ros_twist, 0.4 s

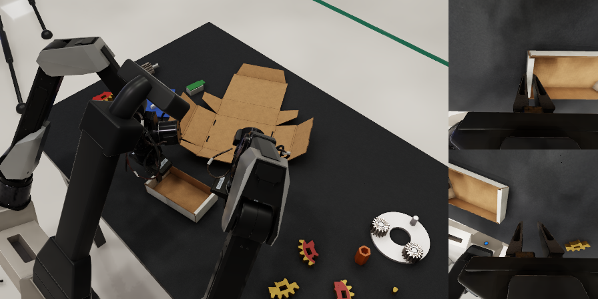R 304 -117 79, -5 17 -99, 44 -88 -17, 30. L 256 120 27, 13 -5 -99, 16 -98 8, 9. Camera -106 -516 964, 45 47 -76, 72 -69 0

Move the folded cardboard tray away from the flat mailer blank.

right_twist: {linear: {x: 0.000, y: 0.000, z: 0.000}, angular: {x: 0.00, y: 0.00, z: 0.00}}
right_gripper: {position: 0.030}
left_twist: {linear: {x: -0.024, y: 0.141, z: 0.009}, angular: {x: 0.05, y: 0.03, z: -0.01}}
left_gripper: {position: 0.000}
